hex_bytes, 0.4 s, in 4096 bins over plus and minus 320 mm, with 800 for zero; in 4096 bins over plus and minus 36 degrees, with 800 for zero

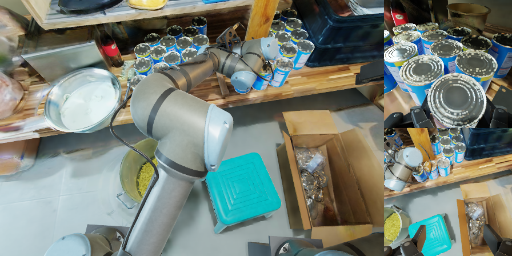R 371 348 275, 2 89 45, 100 2 -7, 87. L 37 676 704, -66 54 52, 62 0 79, 74. Camera 763, -4 89 45, 100 4 0

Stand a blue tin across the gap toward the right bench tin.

8008008008008008000068007CC7CE7FF7E7804664
